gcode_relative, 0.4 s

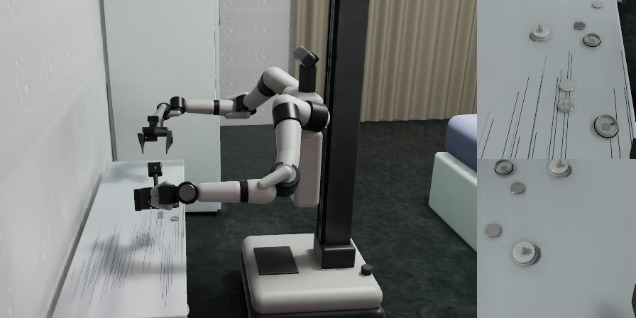R 583 -206 132, 4 76 -65, 100 -5 0, 89. L 553 223 114, 11 -89 -45, -99 -12 -1, 89. Base. Camera 422 1813 826, -8 -94 -34, -100 8 0

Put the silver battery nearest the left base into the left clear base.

M100 (base) 8.3 1.0 0.0
